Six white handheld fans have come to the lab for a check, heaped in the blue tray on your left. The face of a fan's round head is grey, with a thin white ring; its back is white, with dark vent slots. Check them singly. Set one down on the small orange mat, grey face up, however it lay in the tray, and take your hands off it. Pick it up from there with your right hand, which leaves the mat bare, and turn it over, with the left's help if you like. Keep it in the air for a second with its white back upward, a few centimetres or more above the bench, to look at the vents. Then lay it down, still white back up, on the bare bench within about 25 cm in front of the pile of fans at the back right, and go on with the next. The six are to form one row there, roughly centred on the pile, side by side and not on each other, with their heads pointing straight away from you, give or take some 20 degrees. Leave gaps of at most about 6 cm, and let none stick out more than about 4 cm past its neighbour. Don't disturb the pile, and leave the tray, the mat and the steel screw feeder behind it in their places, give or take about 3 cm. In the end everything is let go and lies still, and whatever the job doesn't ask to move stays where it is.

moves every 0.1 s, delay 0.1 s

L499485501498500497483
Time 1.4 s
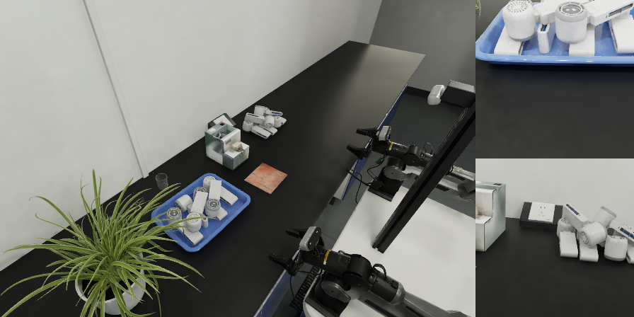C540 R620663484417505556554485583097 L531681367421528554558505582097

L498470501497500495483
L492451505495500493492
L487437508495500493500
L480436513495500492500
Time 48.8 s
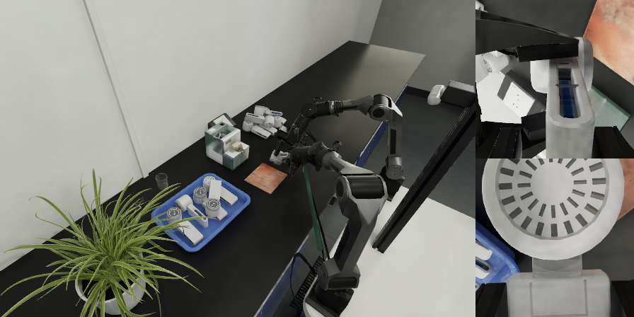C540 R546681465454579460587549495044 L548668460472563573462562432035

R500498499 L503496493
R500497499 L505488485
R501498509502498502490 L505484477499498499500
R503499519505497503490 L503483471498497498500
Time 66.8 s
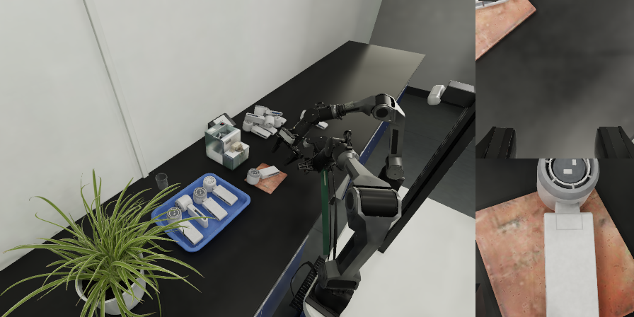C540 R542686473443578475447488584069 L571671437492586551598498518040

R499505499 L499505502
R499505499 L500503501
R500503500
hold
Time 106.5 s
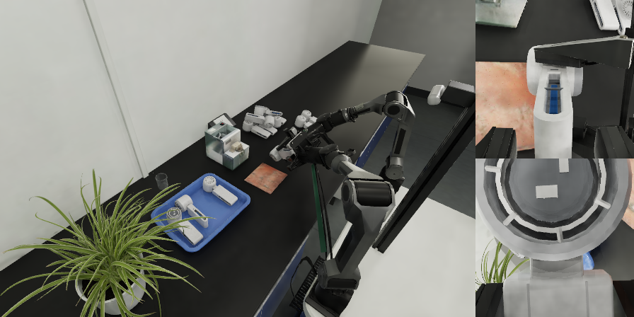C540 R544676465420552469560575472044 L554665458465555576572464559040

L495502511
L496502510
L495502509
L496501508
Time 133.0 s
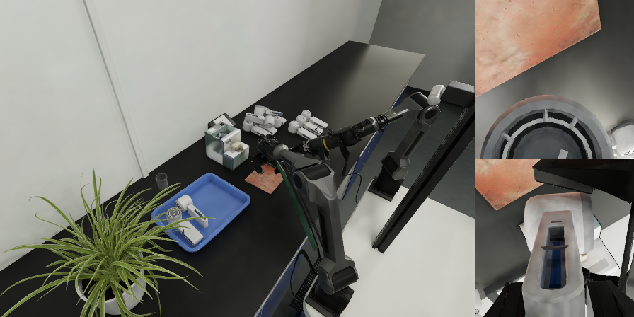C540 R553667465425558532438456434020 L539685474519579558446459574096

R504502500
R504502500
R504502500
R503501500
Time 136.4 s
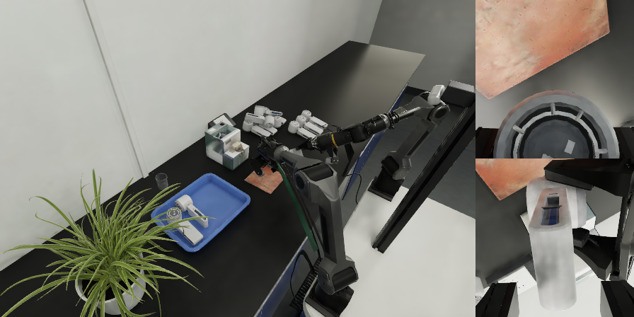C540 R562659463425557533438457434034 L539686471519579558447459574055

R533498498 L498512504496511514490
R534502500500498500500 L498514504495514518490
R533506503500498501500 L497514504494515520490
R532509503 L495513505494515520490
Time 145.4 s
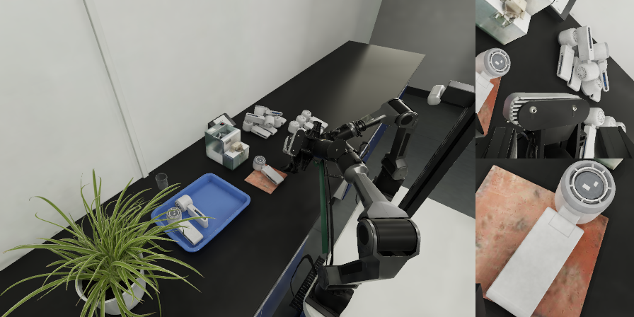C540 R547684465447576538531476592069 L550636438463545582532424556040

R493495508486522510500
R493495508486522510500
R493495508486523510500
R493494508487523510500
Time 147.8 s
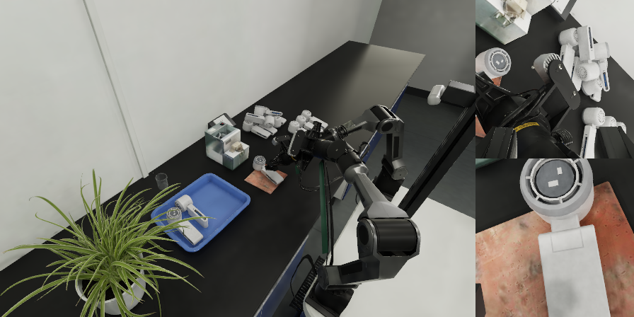C540 R539691467453579540578516561069 L550636438463545581532424556040

hold
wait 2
R497506504500498495500
R495510509501497490500
R491517512500494485500
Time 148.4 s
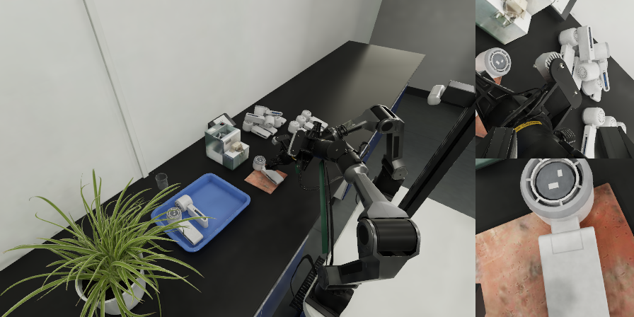C540 R538691468454580539577514562069 L550636438463545581532424556040

R491524513499493482500
R490526511498493485500
R490525508498494489500
R490521506499496495500
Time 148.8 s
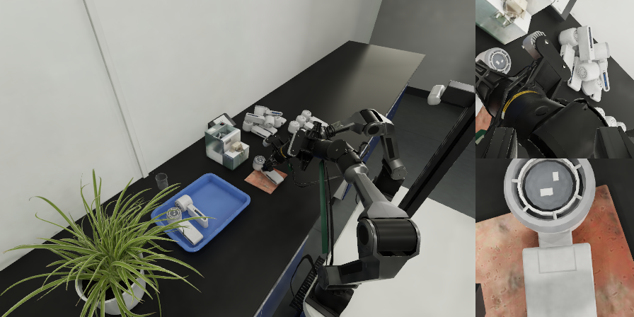C540 R536698473466587535575502566069 L550636438463545581532424556040

R489519505499497498500
R489515504
R488512504
R488510502499498503500
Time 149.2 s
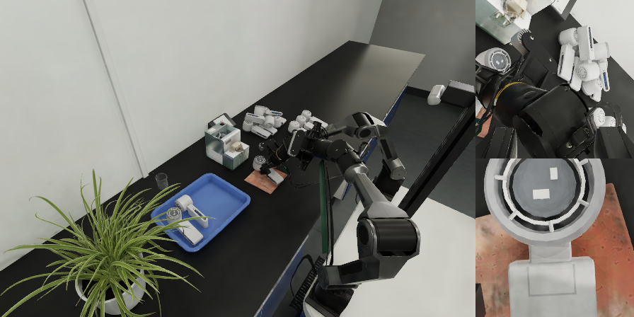C540 R534704475469588535574500567069 L550636438463545581532424556040

R489509502500498503500
R491506500500499503460
R493503499500499502460
R494500499500499502460
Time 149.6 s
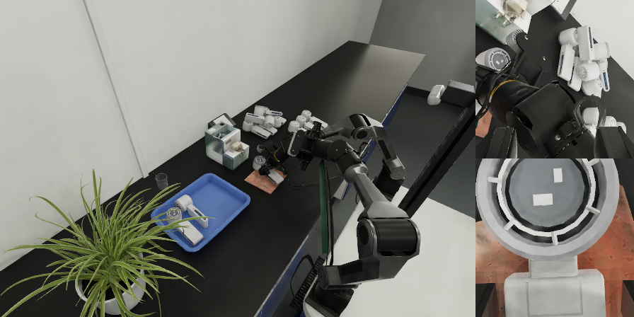C540 R533706476468588534574500567044 L550636438463545581532424556040

R494499499500499502460
R494499499500499502460
R494500499500499502460
R500489499497501501490
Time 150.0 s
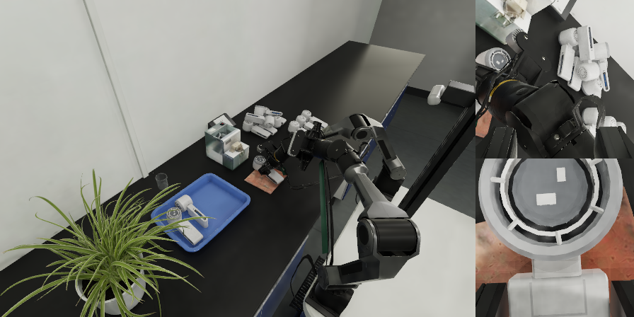C540 R533706476468588534574501567044 L550636438463545581532424556040

R506478499494503500490
R513477498488507499490
R519477496483510499490
R520479493479512500490
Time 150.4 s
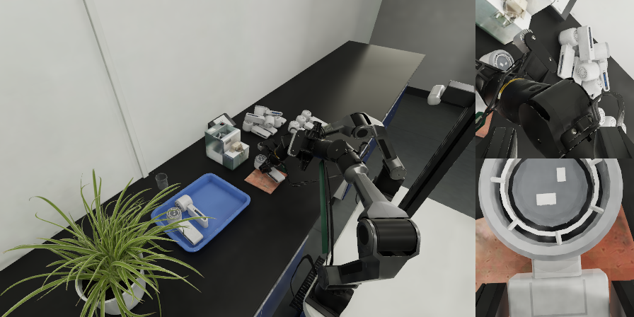C540 R536702475472593525580508560044 L550636438463545581532424556040

R519482490478512501490
R519485487477511501490
R518486485477511501490
R516484483476511502490
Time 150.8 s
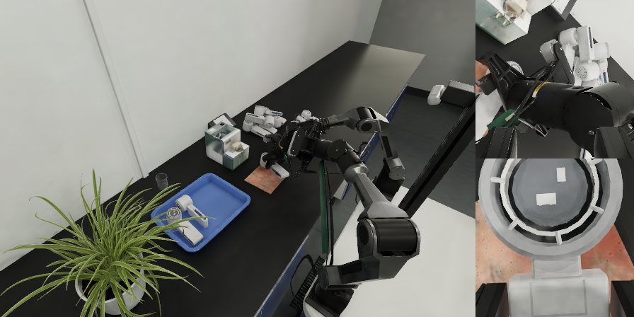C540 R541699473474596509586519547044 L550636438463545581532424556040

R513482481475511502490
R511479480474510503490 L503508503497501500500
R510477479474510504490 L505516506495502500500
R508474478474509505490 L507526508492503500500
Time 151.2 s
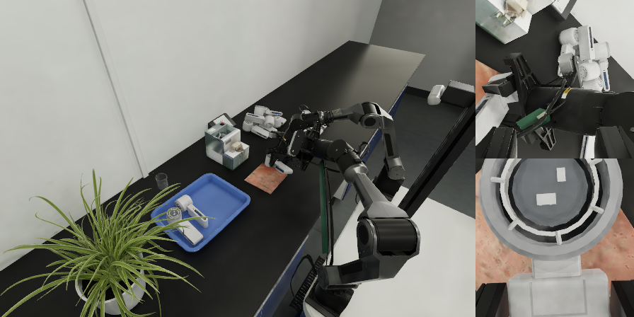C540 R544693469471595490591530529044 L551638439464546581531424557040

R506474478475509506490 L508530509491503501500
R503479481480506505490 L507524507492503501500
R502480482482505504490 L506520506494502501500
R502481482483504504490 L505517504494502501500
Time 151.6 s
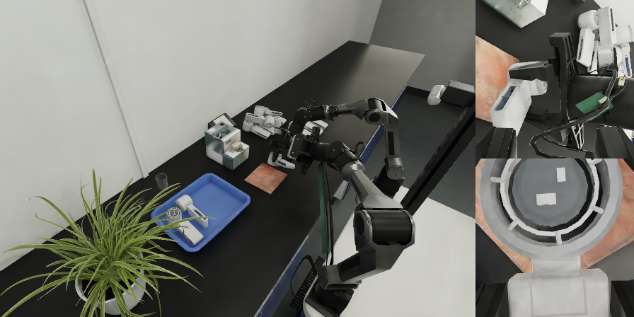C540 R545687466465591476591539515044 L553646441466553578533429563040

R502481483484504504490 L505517504495502500500
R501482483485504504490 L504515503495502501500
R500484484487503504490 L504512502496502501500
R500485485488502503490 L504510501496501501500
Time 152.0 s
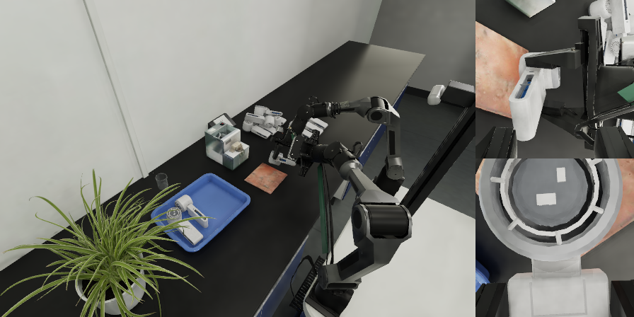C540 R545683464462587470590542507044 L554651443467557576534433565040

R500485485488502503490 L503509500497501501500
R500484485487502504490 L503510500497501500500
R500483485487502504490 L502510500496501500500
R500485485488502504490 L502508500497501500500
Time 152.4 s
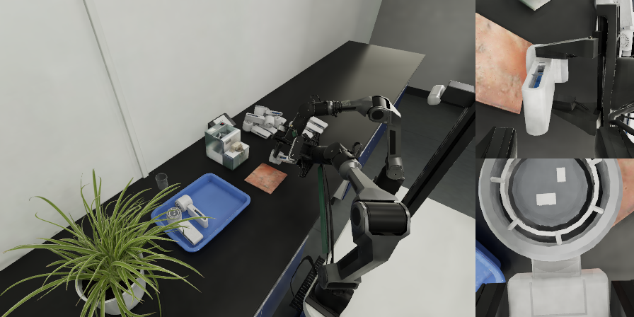C540 R545680464459584465589545502044 L555654443468559574535434567040

R500488486489501503490 L501505500
R499491486491500502490 L501502499
R499492487492500502490
R499492487492500502490
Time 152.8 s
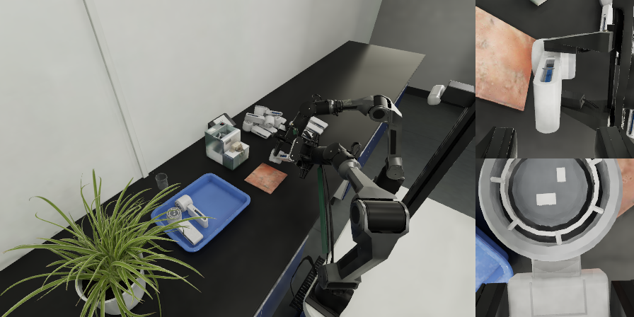C540 R545679463458583464589546501044 L555655443469560574535435567040

R499492487492500502490
R499493488493500501490
R499494491495500501490
R499496495497500501490
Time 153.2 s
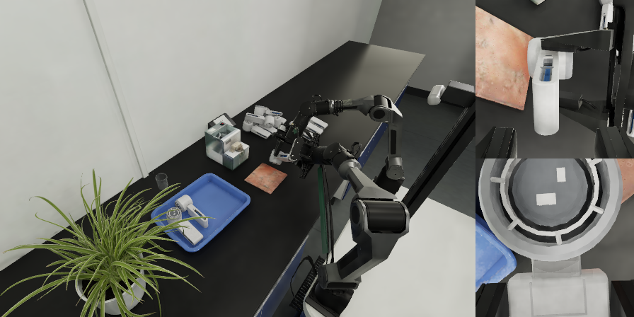C540 R545678461457581460589546499044 L556655443469560574536435567040

R499498497
hold
hold
hold
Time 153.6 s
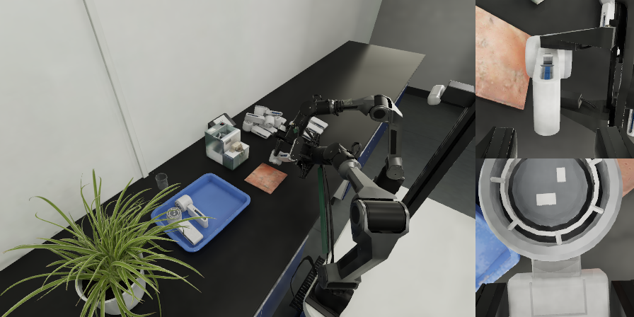C540 R545677460456580459588547498044 L556655443469560574536435567040

hold
L496507505500499501500
L493514512500498501500
L490520520
L490520525
L492513520
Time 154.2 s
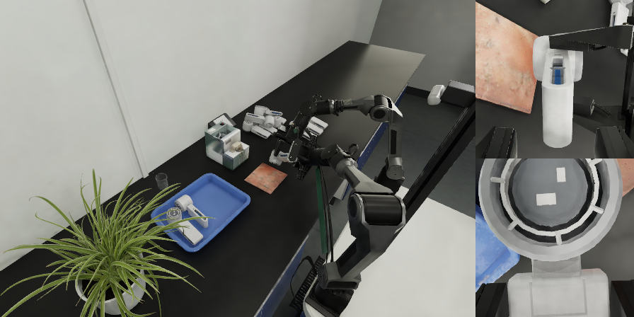C540 R545677460456580459588547498044 L554662447468561572536438569040

L492507519503499499500
L491502518504499499500
L491499518504499500500
L492497515504499500500
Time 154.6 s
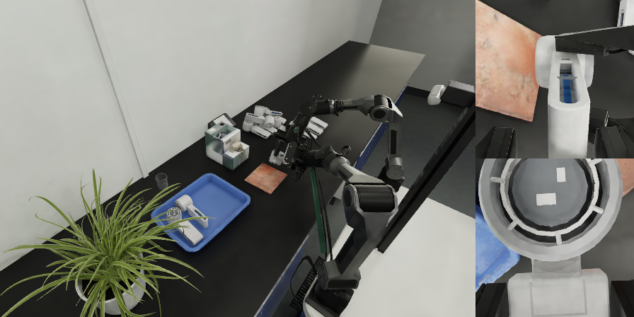C540 R545677460456580459588547498044 L552667452468562572535438570040

L493495513503499500500
L493495511503499500500
L493495510503500500500
L494494508504499500500
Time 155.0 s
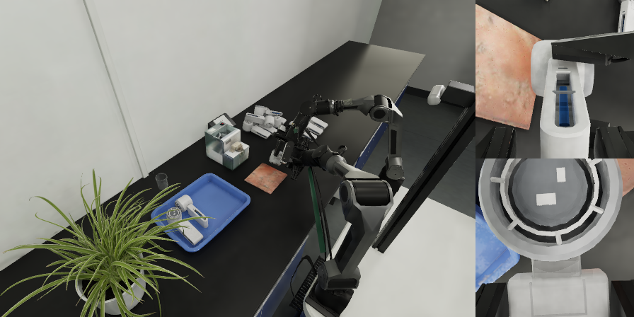C540 R545677460456580459588547498044 L551669455468562571535438570040

L495492507504499500461
L496490505504499500461
L496490503503499500477
L495492502502499500481
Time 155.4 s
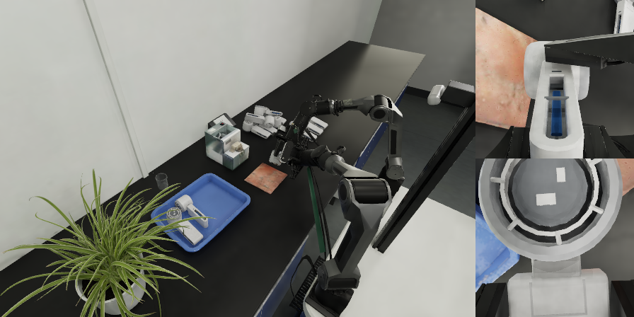C540 R545677460456580459588547498044 L551669456468561573535437569020

L495492502502499501481
L495492502502499500481
R500500500500501500540 L495495500
R501500500500500499540 L496499498500499500490
R501500500500500499533 L497499498
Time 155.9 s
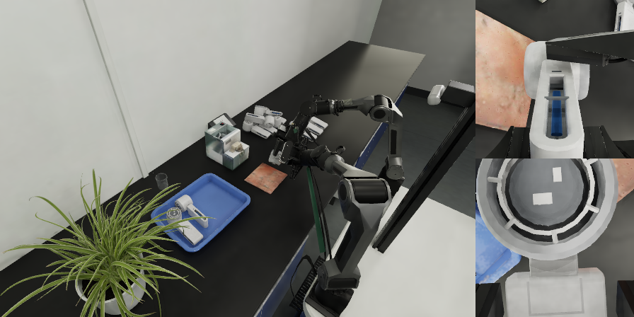C540 R545677460456580459588548498070 L549669456467561572534436569020

R501501500499500499513 L501499499495511514490
L502499499489521527490
L502499499483533541490
L503499499479540550490
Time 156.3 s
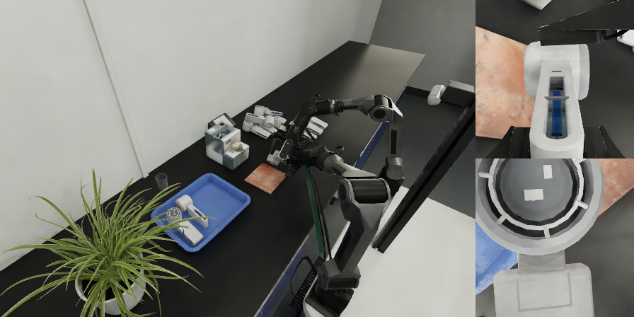C540 R545677460456580459588547498083 L549669456467560573559453566020

L503499499477543554490
L503499499477544554490
L504498500477544555490
L504497500477544555490
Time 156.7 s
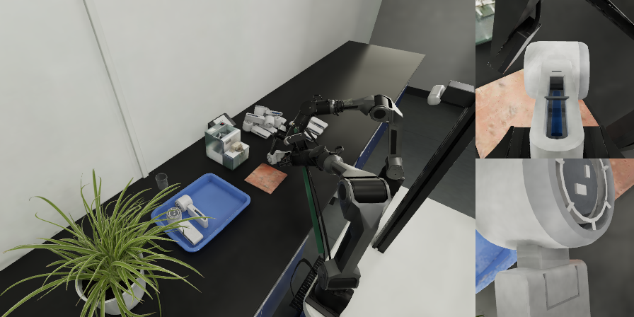C540 R545677460457580458588547498083 L548670455468561573594516529020

L505497500478544554490
L505497500478544554490
L505497500478544554490
L506497500477544554490
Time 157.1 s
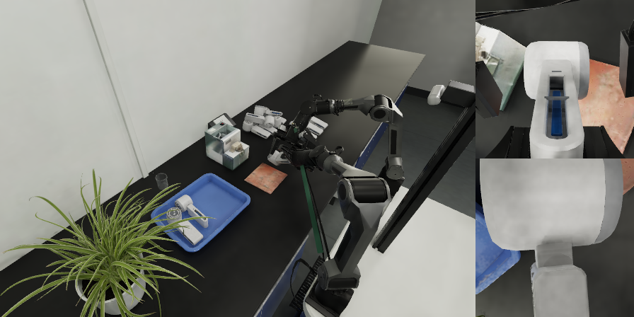C540 R545676460456580459588547498083 L547670455468561572562571467020

L506498500477544554490
L506498500477544554490
L506499499479541550490
L506499499480539547490
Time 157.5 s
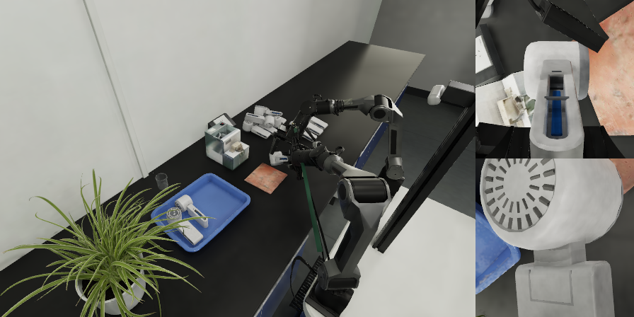C540 R545677460456580458588547498083 L546669455468562572499576435020

L506500499487525530490
L507500499494513515490
L507500498498505504490
L506500498
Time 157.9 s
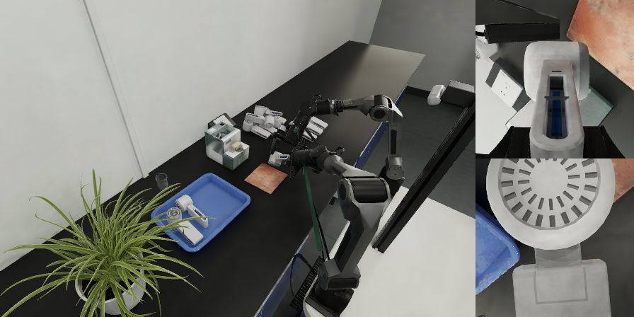C540 R545677460457580458588547498083 L546669455468562572466563430020

L506500498
L507500498
L506500499
L504499499
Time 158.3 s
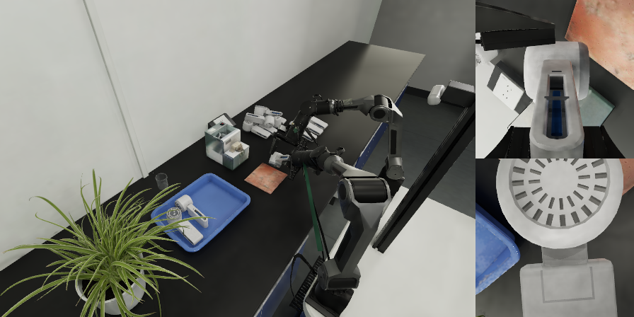C540 R545677460456580458588547498083 L547670455468563571464562430020

L502498499
L501497500
L501498500
hold
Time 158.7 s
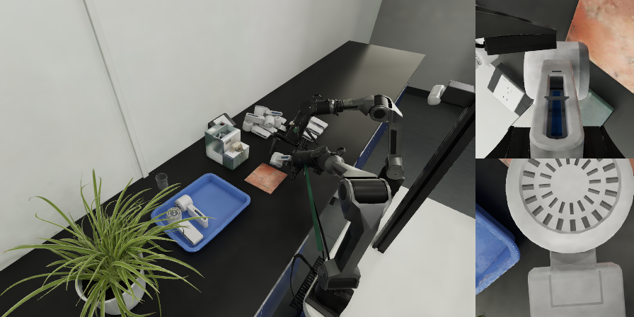C540 R545677460456580458588547498083 L547669455469563572465562430020

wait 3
R500504498
R501508497
R502510496
R502512496
R501509496501500500460
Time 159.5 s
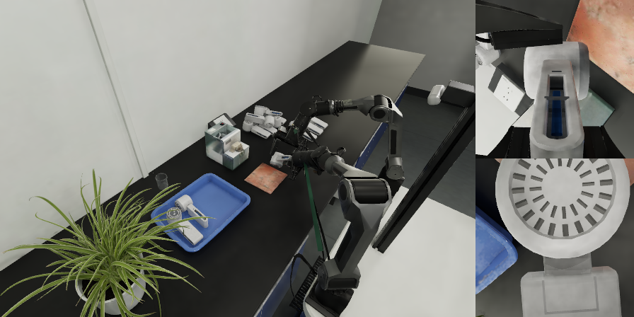C540 R546678460457580458589546497083 L547669455469562572465563430020

R500506497501500501460
R500504497501500501460
R500503497501499501460
R499502498502500501460
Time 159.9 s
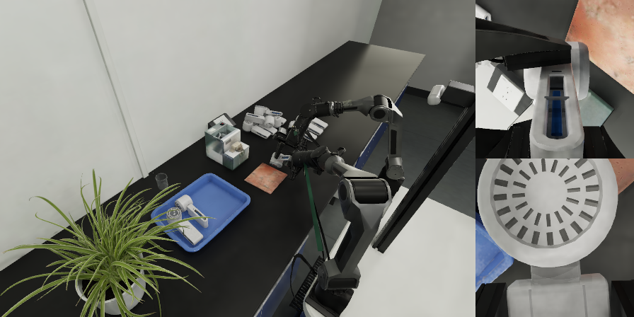C540 R546680459457580458589546496044 L547669455469563571465562430020

R499502498502500501460
R499501499501500501460
L500498501501500499516
L500498502501500499516
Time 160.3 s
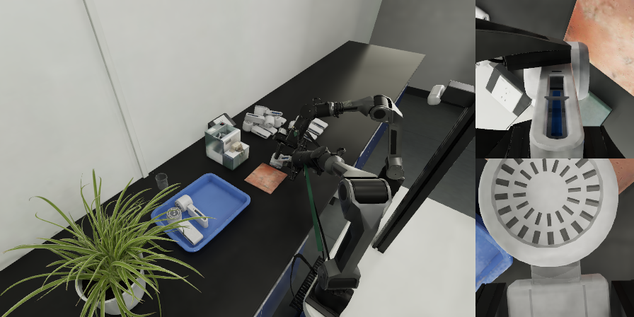C540 R546680459457580458589546497044 L547670455469563571465562430023

L500498502501500500512
R500498499
R501498499 L500502500
R501498499 L500502500
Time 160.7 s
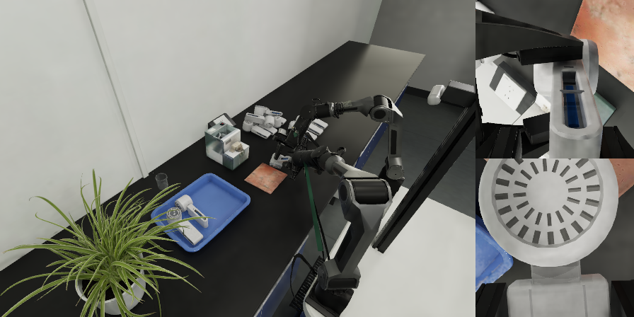C540 R546681459456580459588547497044 L547669455469562572466564431035

L499502500
L503495492
L507487485
R501501509504498501490 L506483477500498499500
R502504518507498502490 L503482472500495496500
R503507529511497503490 L490491477500490492500
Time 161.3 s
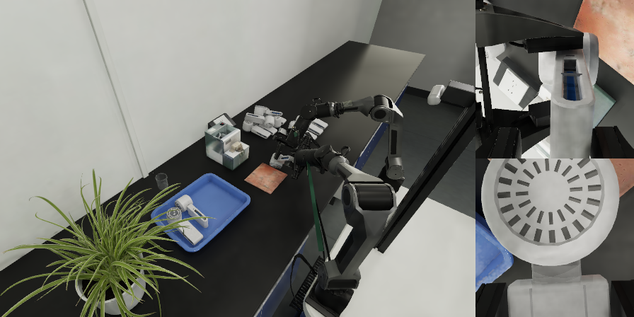C540 R546680460456580460588548500044 L549662450468561573467565432035

R503508538513497504490 L478502482499485489500
R504509543515496504490 L470511486498482486500
R505510545516496504490 L464513488499479484500
R506510545516496503490 L464512490500479484500
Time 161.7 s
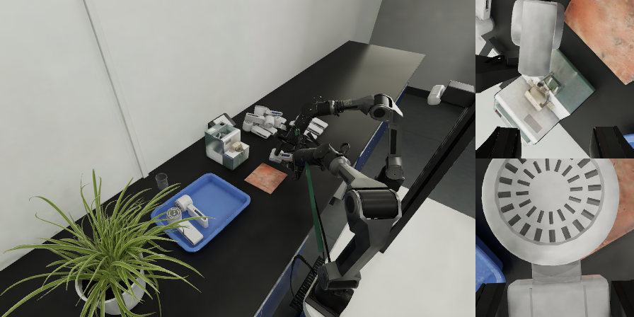C540 R547683471454583469585551512044 L542661446465563569488570429035

R507511546516496503490 L464514491501479484500
R508511546517496502490 L465516491501479484500
R509511546517495502490 L465516491501479483500
R510511546517495501490 L466516490502479483500
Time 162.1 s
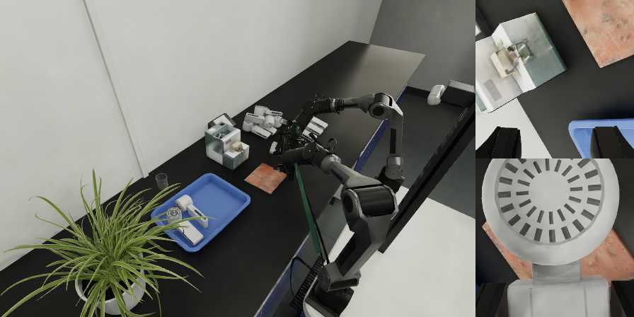C540 R550685484453586479582551525044 L531663443460567562514572432035

R510510546517495501490 L467516490503479484500
R511510546517495500490 L468516489503479484500
R512510546518495499490 L467515489503479484500
R514510546518494499490 L468514489504479484500
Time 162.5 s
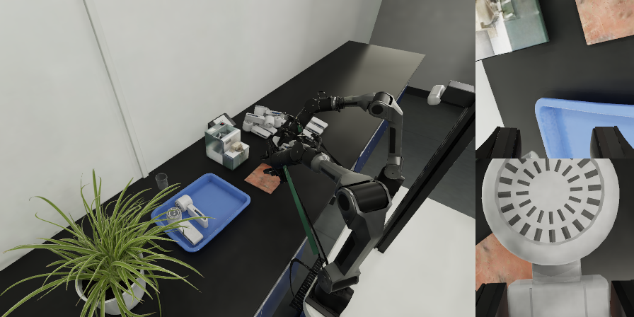C540 R553687496453588490579547539044 L520666439457571556540570441035

R515509547518494499490 L469515488505479484500
R515508547518494498490 L469515488505479484500
R516507547518494498490 L469514487506479484500
R517507546518493497490 L470513486506479484500
